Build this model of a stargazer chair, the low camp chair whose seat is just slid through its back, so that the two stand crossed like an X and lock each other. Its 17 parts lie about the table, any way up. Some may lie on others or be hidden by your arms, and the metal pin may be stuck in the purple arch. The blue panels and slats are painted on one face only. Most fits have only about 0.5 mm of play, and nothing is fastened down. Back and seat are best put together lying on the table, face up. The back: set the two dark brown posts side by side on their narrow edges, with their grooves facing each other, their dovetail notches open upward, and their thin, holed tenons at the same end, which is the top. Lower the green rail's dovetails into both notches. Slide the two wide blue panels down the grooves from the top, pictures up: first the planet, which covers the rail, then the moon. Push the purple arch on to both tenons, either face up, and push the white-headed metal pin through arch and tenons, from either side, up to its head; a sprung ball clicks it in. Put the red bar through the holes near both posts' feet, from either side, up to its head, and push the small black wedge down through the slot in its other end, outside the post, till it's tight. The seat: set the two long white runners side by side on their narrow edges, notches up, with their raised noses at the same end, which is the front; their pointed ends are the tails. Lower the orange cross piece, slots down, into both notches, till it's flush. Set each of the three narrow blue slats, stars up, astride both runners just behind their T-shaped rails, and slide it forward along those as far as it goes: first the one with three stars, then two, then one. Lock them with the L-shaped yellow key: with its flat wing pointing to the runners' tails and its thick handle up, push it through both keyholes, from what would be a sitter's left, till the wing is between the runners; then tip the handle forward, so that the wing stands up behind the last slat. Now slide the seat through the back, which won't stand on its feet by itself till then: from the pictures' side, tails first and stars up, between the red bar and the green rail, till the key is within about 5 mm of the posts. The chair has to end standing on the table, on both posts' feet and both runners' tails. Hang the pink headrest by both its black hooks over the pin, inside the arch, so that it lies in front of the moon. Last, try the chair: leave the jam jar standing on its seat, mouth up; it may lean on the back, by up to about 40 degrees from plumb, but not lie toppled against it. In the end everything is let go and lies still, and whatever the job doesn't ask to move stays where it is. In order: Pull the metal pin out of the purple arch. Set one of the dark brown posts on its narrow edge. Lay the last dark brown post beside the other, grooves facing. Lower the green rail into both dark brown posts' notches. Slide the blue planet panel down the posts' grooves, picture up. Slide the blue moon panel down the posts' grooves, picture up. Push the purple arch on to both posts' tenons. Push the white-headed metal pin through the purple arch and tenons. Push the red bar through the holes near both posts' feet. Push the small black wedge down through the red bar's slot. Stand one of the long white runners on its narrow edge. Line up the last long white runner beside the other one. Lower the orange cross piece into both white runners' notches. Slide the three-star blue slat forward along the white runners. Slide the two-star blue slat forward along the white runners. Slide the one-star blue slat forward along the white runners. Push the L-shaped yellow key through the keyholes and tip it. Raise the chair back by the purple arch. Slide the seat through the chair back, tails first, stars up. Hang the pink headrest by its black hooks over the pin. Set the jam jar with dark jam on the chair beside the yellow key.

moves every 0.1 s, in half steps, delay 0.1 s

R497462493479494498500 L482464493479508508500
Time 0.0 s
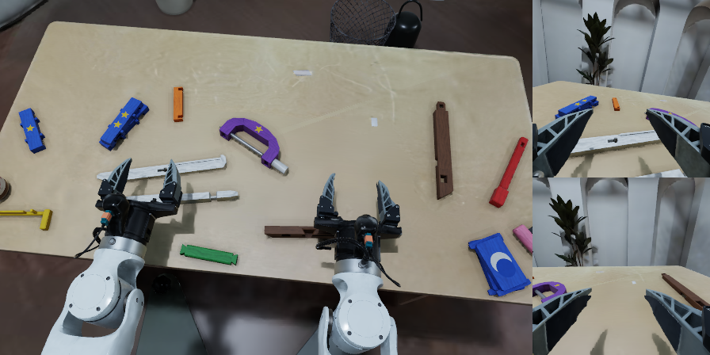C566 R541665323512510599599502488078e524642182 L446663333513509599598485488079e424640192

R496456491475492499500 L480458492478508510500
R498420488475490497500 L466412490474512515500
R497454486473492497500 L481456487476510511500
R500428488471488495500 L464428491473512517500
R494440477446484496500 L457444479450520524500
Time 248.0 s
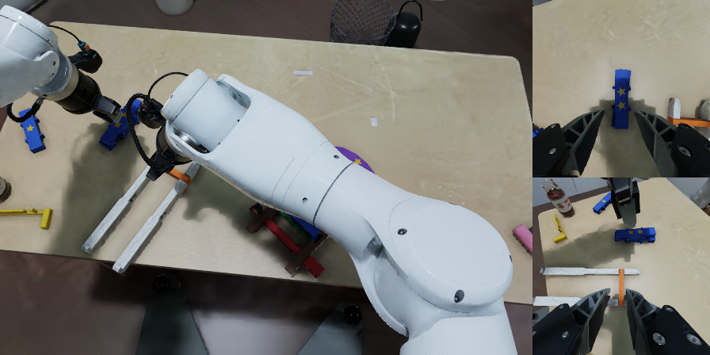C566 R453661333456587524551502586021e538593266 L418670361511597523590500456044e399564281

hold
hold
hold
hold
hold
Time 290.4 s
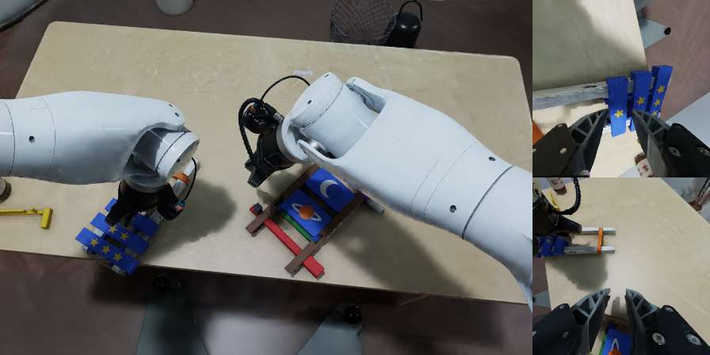C566 R493658329456587524551502586021e567575256 L433679309460590485452465419034e411569286

Le506492501
Le506492501
hold
hold
hold
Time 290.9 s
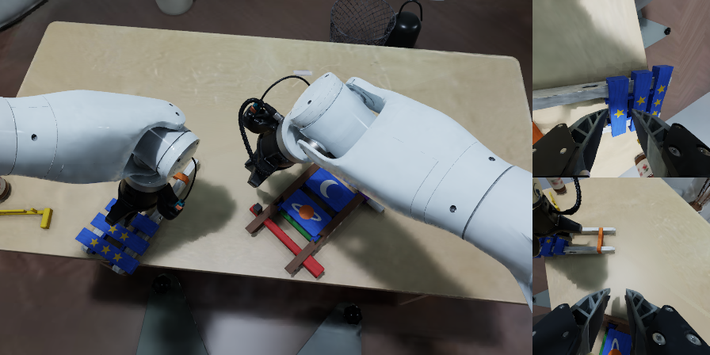C566 R493658329456587524551502586021e567575256 L433679309460590485452465419034e411567285

L513472506
L524444510
L492454512505492493492
L450480507508484490492
L425490502506480491495
L447492500505486493500
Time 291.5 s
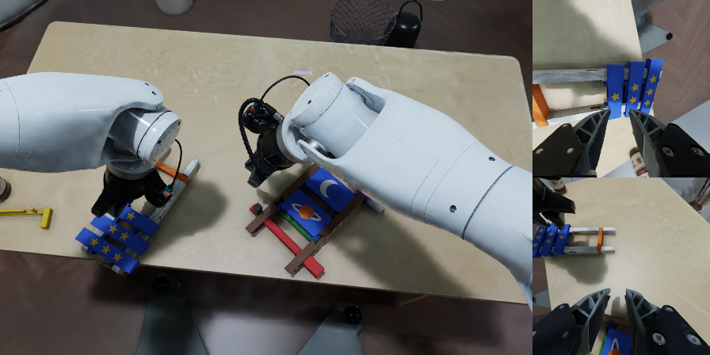C566 R493658329456587524551502586021e567575256 L428671311466593485458471414026e403562282

L448498504506486491500
L438502504506482489500
L423502502506480491500e434496462
L445502502505486493500
L447502500505486493500
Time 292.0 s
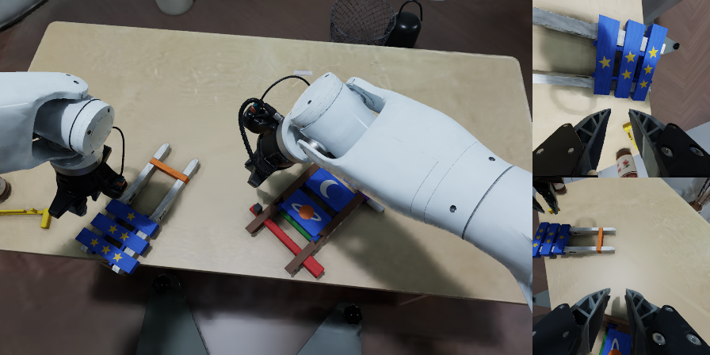C566 R493658329456587524551502586021e567575256 L413671312475596486468478408026e387561274

L437502502506482491500
L425502502506480489500
L448502504504484491500
L446502504507484493500
L438502504508482490500
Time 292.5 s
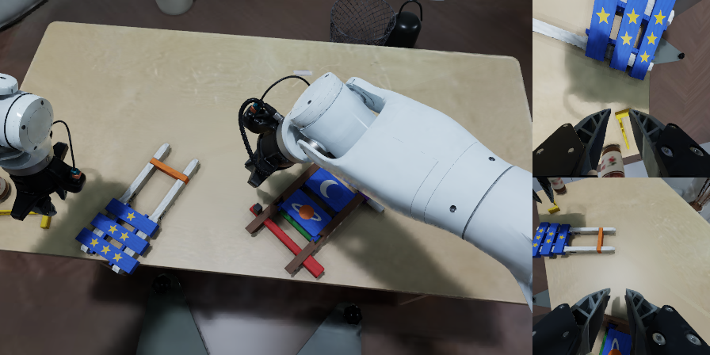C566 R493658329456587524551502586021e567575256 L399672313486598489479486403026e376563265

L425504502506480491500
L446502504505486493500
L454502505505488493500
L458500504505488493500e476516470
L460502501505488495500
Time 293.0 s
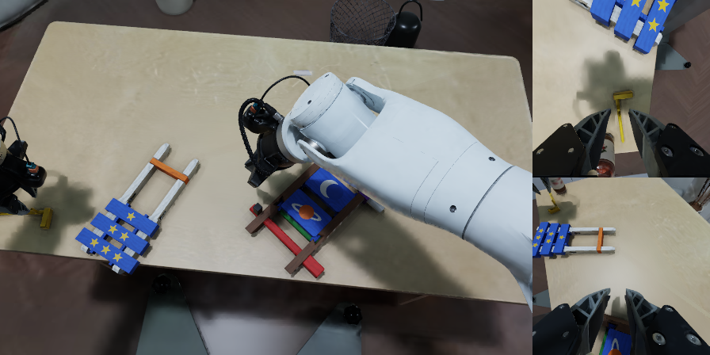C566 R493658329456587524551502586021e567575256 L384672314494600492492492401026e369565257

L471502499503490495500
L476502501502492498500
L480500502502494498500
L484502501502496498500
L486502501502496498500
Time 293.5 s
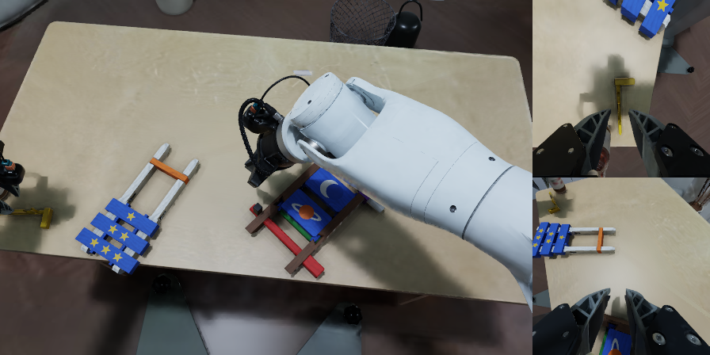C566 R493658329456587524551502586021e567575256 L378673314497600494497494400026e366567253

L486500501501496496500
L486500501501494496500
L488500500
L496502501
hold
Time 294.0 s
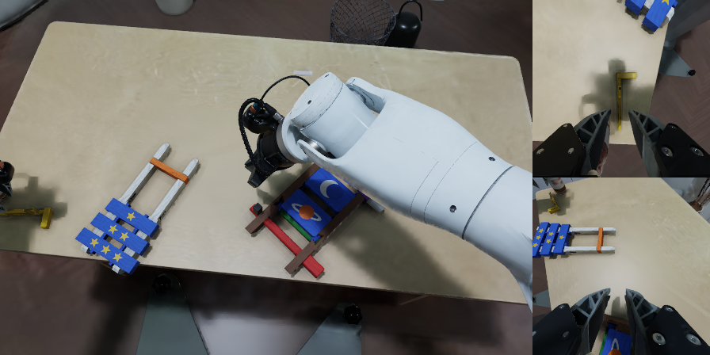C566 R493658329456587524551502586021e567575256 L376673315499600495500495400026e365568252

hold
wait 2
L502520500504500499500
L502538500506500501500
L503542493504500501500
L502526491
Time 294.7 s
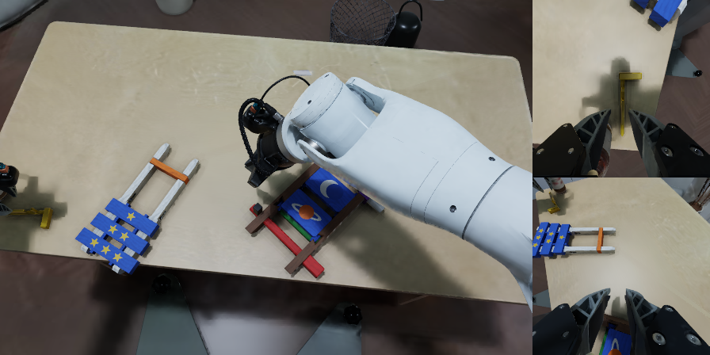C566 R493658329456587524551502586021e567575256 L376678315499600499500499400026e365569252

L501520494
L502522498
L499522496
L499514496500500500500
L500512498
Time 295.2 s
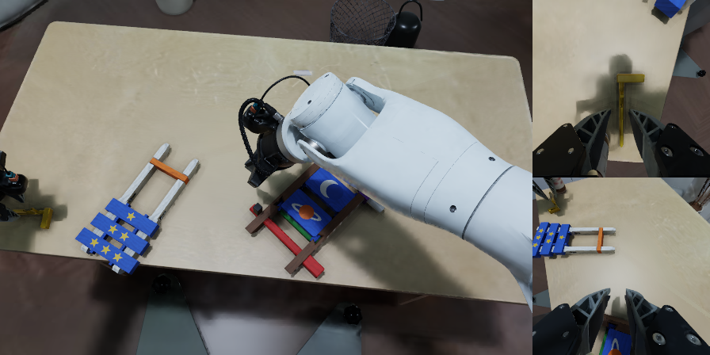C566 R493658329456587524551502586021e567575256 L376683315499600499500499400026e366570254

L500514498
L500516498
L500516498
L500508498500500500474
L500502498500500500474
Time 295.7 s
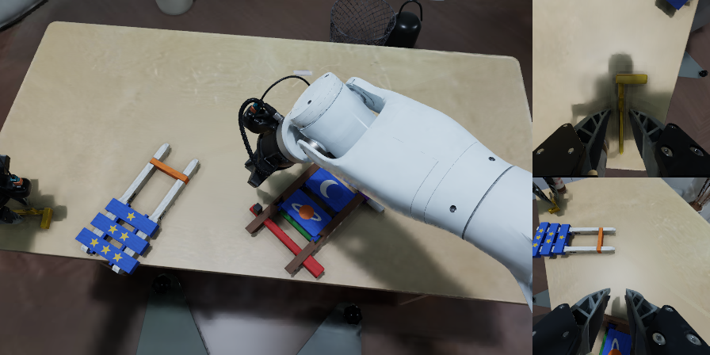C566 R493658329456587524551502586021e567575256 L376686314499600499500499400012e367571255

L500500500500500500488
L500500500500500500494
L500500500500500500494
L500500500500500500494
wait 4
R491482508524488489511 L500484500
R483464515549474481511 L500466500
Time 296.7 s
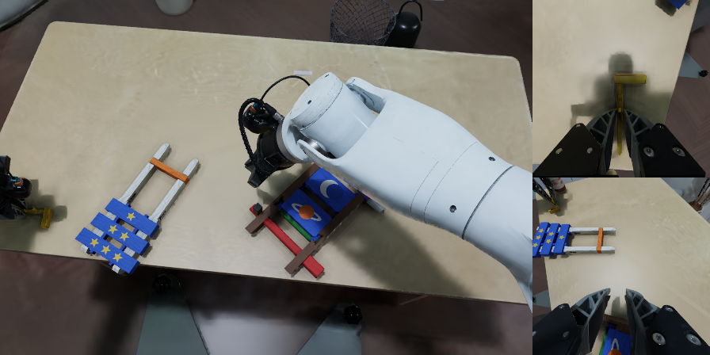C566 R493657330459586529549493587026e567574256 L376685314499600499500499400007e366570254

R474456511556468481506 L498456502
R478458510555470479500 L500456502
R478460510555470479500 L537436493505496493494
R475458509555468479500 L574416484508494488494
R479460510555470479500 L596408492511494484494
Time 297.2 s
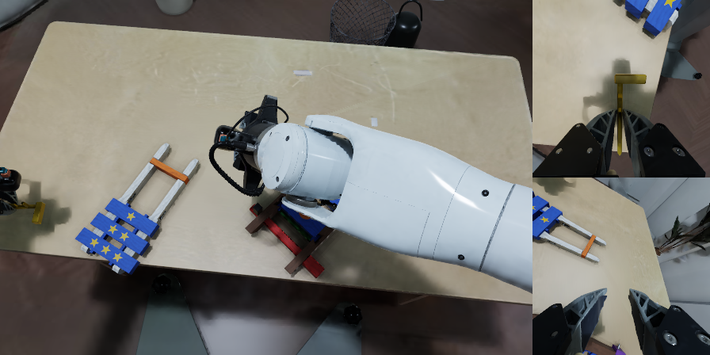C566 R487645336461569561517440578031e570569254 L383671312502600501503500400007e363569247

R478460510555470479500e505500495 L600408502511494482494
R479464510553470478500e504502497 L600412510511492484494
R479466510553470480500 L601416518511492484494
R478464510555470479500 L603422527511494484494
R479464510555470477500 L603428538511494484494
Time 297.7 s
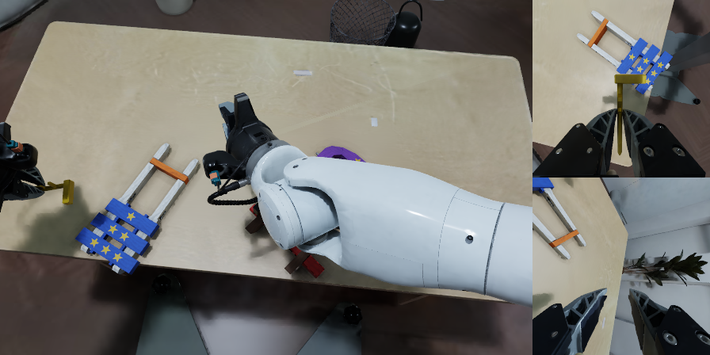C566 R480633340451539578485408536031e569568254 L409649315517598510512508401007e361567243

R480464512555470477500 L603434548510496486494e523484547
R483464515555472479500 L600440555508496488494e529486556
R483464515555472479500 L601454562508494486494
R485464517555472477500 L598460567508494486494
R494482513532486486500e493506505 L593464574508494486494
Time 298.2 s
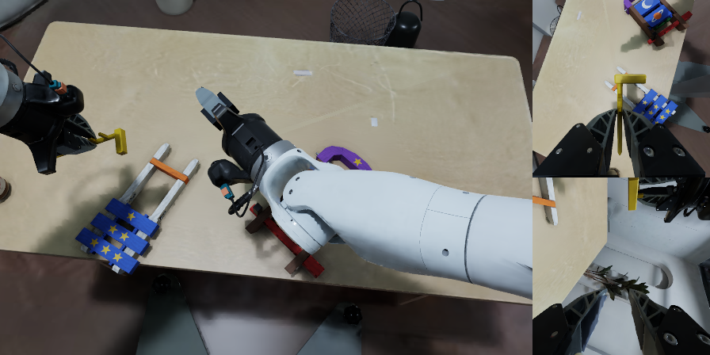C566 R474621342433508574464409478031e566567257 L435634330529594520520514403007e369563256

R503498507507498495500e504510499 L592468580508494488494
L589474585506494489494
L590476587506494489494
L550488552503496493494
L517500513
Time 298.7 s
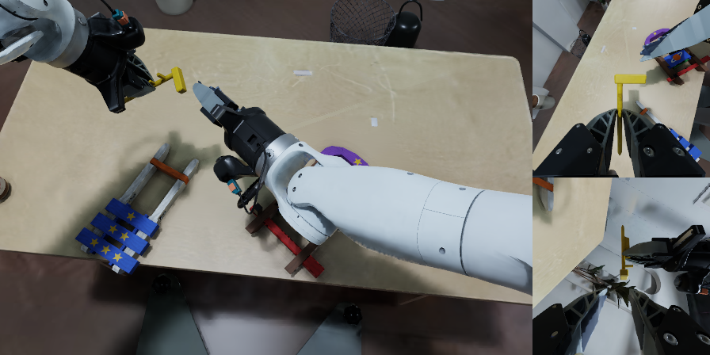C566 R474621343433507574462411474031e565567257 L456627349537589527526518405007e382561270

L498504500
hold
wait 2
R484500511502500500500
R472498522504502499500
R468496524506502497500
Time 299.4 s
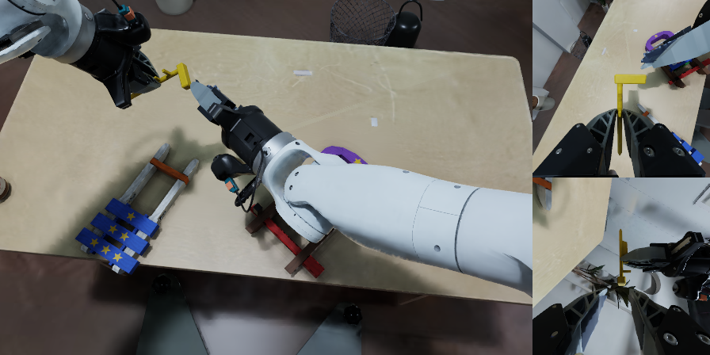C566 R471621345433506574462411474031e563568259 L456628349537589526526517405007e383561271

R483498515
R486498515
R489500516
R486500515
R492500510
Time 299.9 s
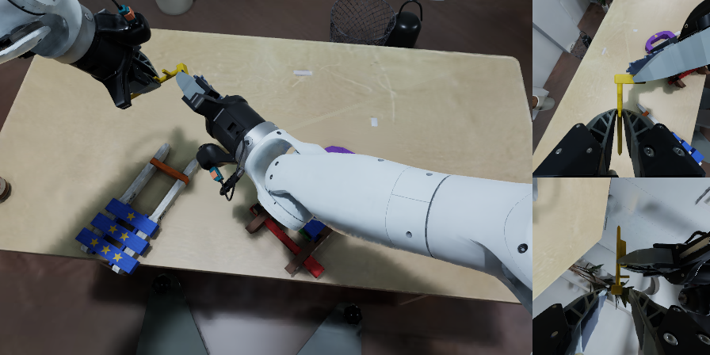C566 R467621349433506574461412472031e559569262 L456628349537589526526517405007e383561271

R492500510
R492500512
R490502512
R490502512
R495500507500502500468
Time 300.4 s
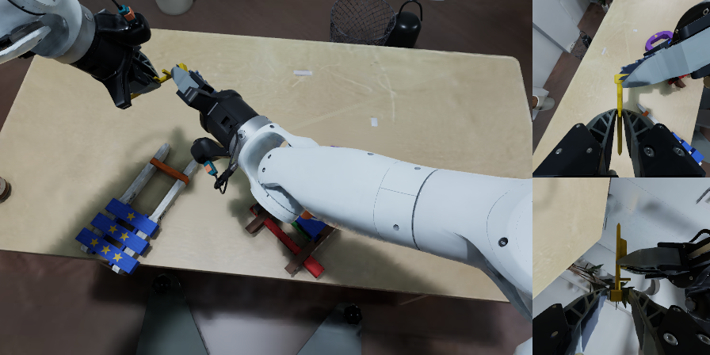C566 R465621352433506574461412472031e557570263 L456628349537589526526517405007e383561271

R498500502500502500468
R500500500500500500483
R500500500500500500487
R500500500500500500487
R500500500500500500487
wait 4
L500500500500500500517
L500500500500500500517
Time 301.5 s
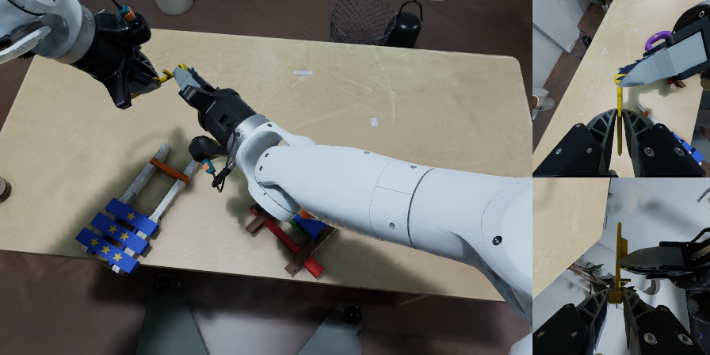C566 R465621352434506575461412473013e556570263 L456628349537589526526517405011e383561271

L500500500500500500512
hold
hold
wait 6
L491476494
L481454487
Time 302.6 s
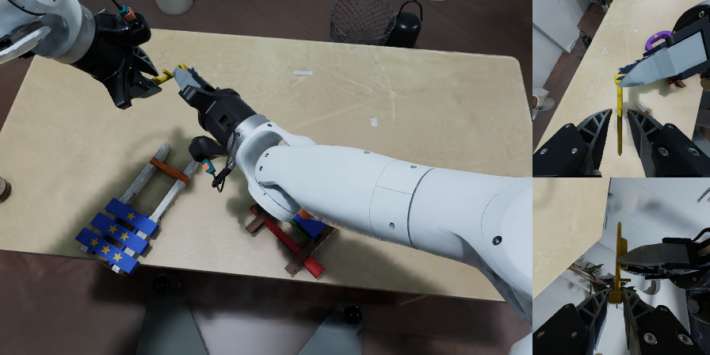C566 R465621352434506575461412473013e556570263 L456627348538589525526516405022e382560270

L475442488
L475442486
R507530472478512510490 L479512488499518506507
R514560444453524519490 L486578488496536511507
R511572427443526523490 L483618483490538514500
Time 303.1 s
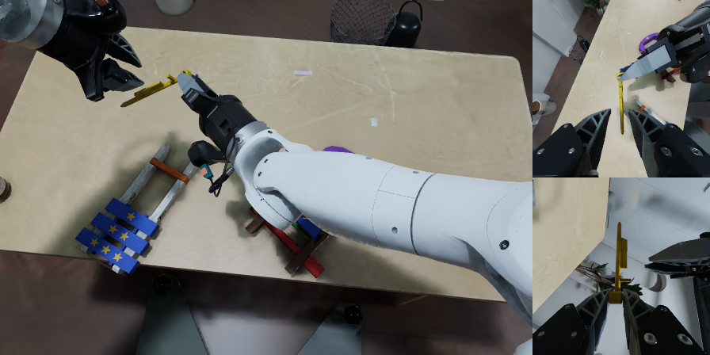C566 R467628347441515579465407492013e558572262 L451625345538590520512516402028e381558269

R509566429445528523490 L485616485490538512500
R509568429445528523490 L485616485490540512500
R509568427445526523490 L485616485490540514500
R511568429443528523490 L485616483490540514500
R511568431443528523490e523558473 L486616482490540512500e547558534
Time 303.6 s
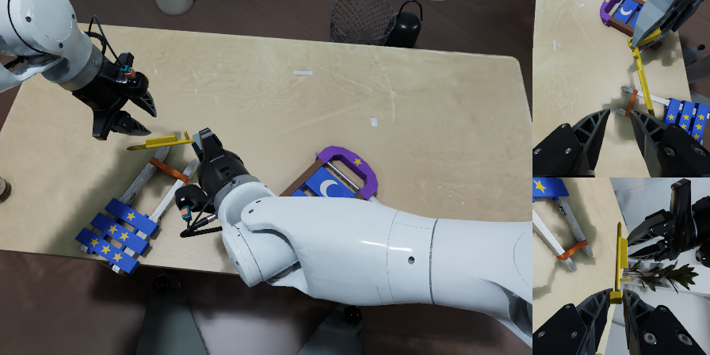C566 R471647329456547577489413547013e565581257 L448653341532595500473509404029e390566277

R511566431445528523490e523560471 L485616485490540514500e553566531
R513570430445530523490 L491616483490540512500
R511568431445528523490 L496568489493522507500
R513568430445528523490 L495524495
R516568432445530523490 L496500503
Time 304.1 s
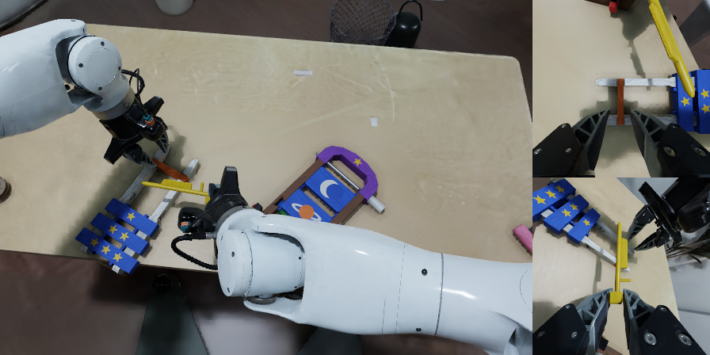C566 R475665311462574556521448583013e569594250 L446674338523597487449500414029e400577282

R516570432445530523490
R516570436445530523490
R516570434445530521490e510524476
R503556461462522515490e497514494
R492542489479512508490
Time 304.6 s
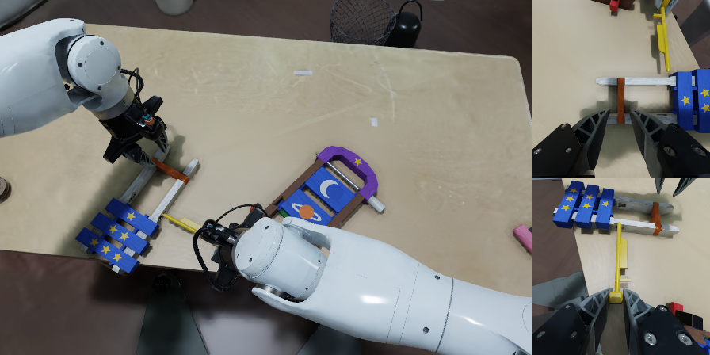C566 R478682294457586528548496587013e571602244 L446674338522597487449500414029e400577282

R489522498491504504490
R496506501
R500500500
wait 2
L506520497
L509536494
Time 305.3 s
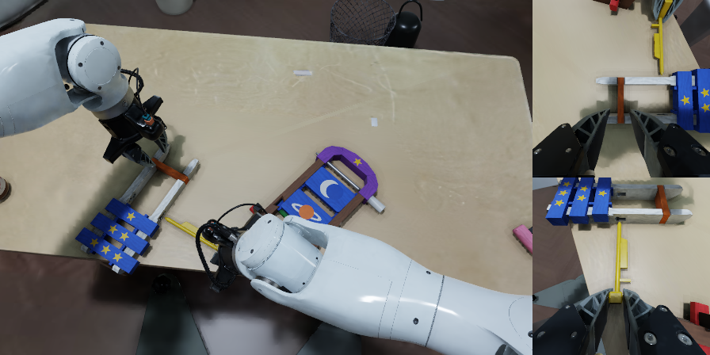C566 R476685294456587525550500587013e570603245 L446674338522597488449501414029e401578282

L508540490
L503526493
L503522495
L504522497
L503522495
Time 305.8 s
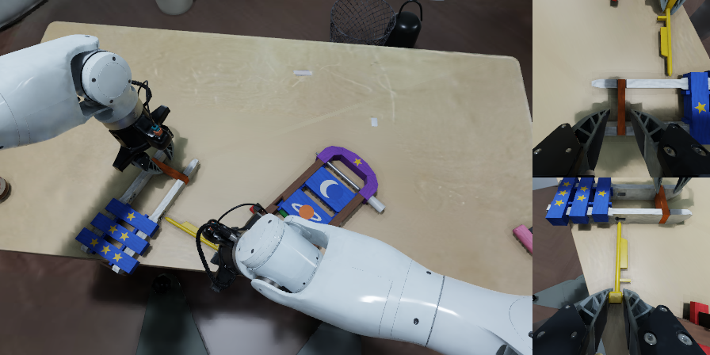C566 R476685294456587525550500587013e570603244 L448681337522597487449500414029e403581283

L500514498
L500514498
L502516498
L503518495
L502516498
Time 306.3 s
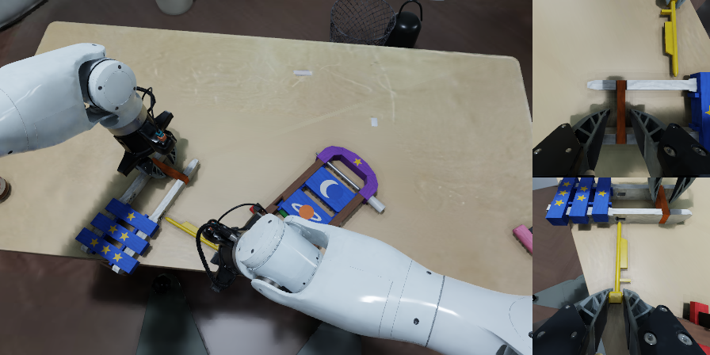C566 R476685294456587525550500587013e570603244 L449685337522597487449500414029e404583283

L500510498500502500471
L500506498500500500471
L500502500500500500485
L500502500500500500489
L500502500500500498489
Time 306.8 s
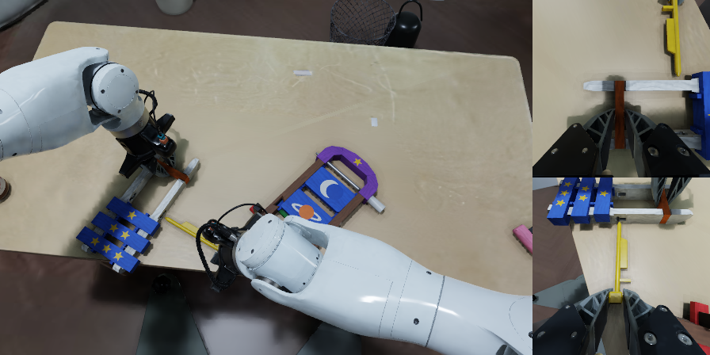C566 R476685294456587525550500587013e570603244 L449686336522597487449500414012e405583283

L500502500500500498489
hold
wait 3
R498498498500502498490
R496498499
R493496495
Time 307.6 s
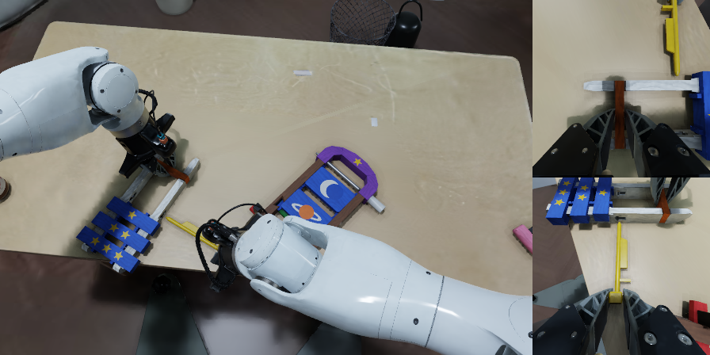C566 R476685294457587525551500586013e570603245 L449686337523597487449500414012e405583283

R495496497
R496498499e495484515
R494500501e493482520
R499502504
R499502504
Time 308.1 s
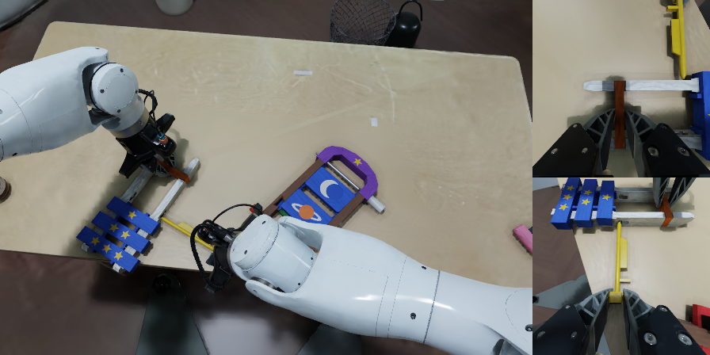C566 R475684293457587525551500586013e569601247 L449686337523597487449500414012e405583283

R497502505
R494502503
R495500505e491488516
R495500505e491484518
R495500507
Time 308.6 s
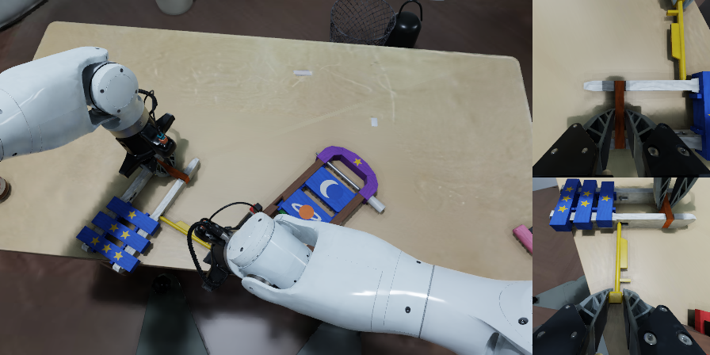C566 R473684294457587525551501586013e568601248 L449686337523597487449500414012e405583283

R495502505
R491500506
R487500508
R485500509
R487498508
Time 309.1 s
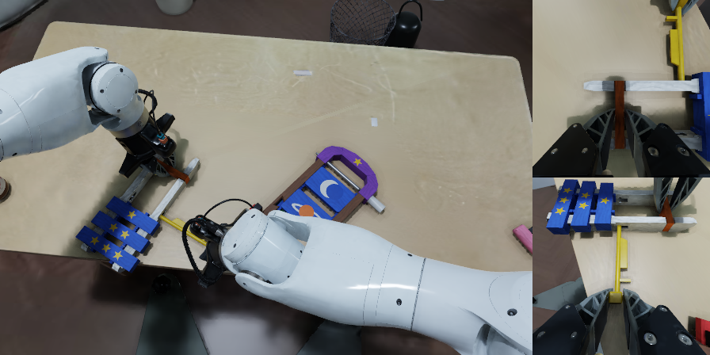C566 R471685296457587525551500586013e566600251 L449686337523597487449500414012e405583283

R487498508e485488517
R485500509e483486519
R487500508
R487500508
R491500506
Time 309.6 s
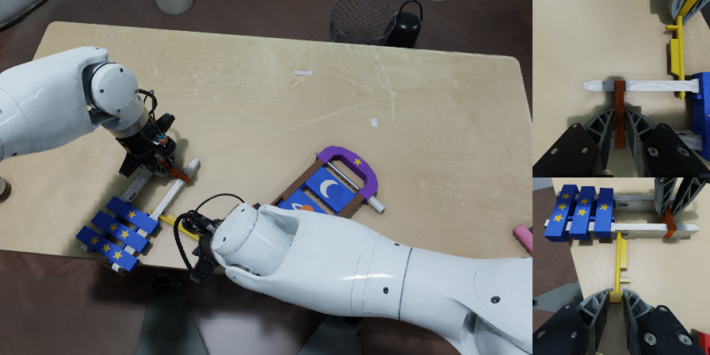C566 R468685298457587525551500586013e562599254 L449686337523596487449500414012e405583283

R493500505
R493500505
R493500505
R493500505e488490512
R493500505e488488512
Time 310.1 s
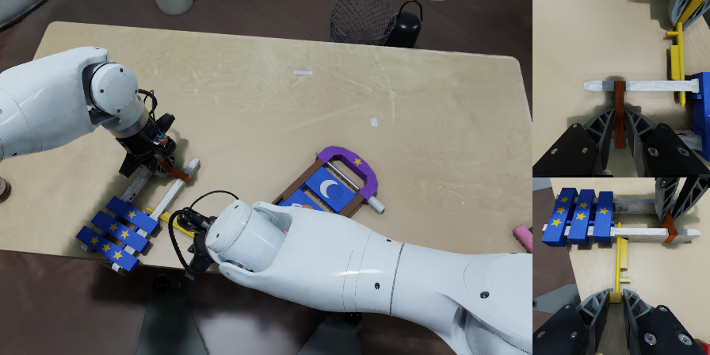C566 R466684299457587525551501586013e560599255 L449686337523596487449500414012e405583283

R491500506
R489500508
R489500508
R489500506
R489500508
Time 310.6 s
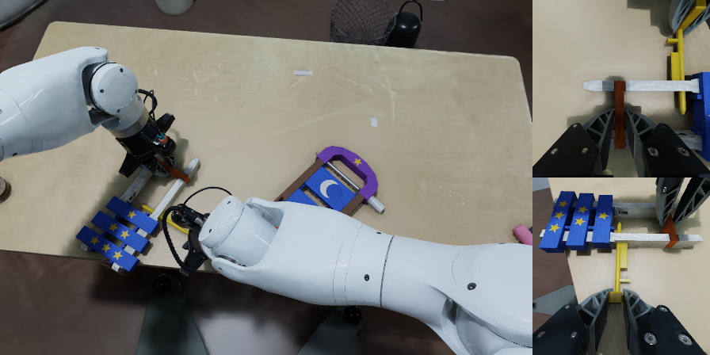C566 R463684301457587525551500586013e557598257 L449686337523596487449500414012e405583283

R489500508
R489500508
R487500507
R489500506e484492511
R489500508e484490511
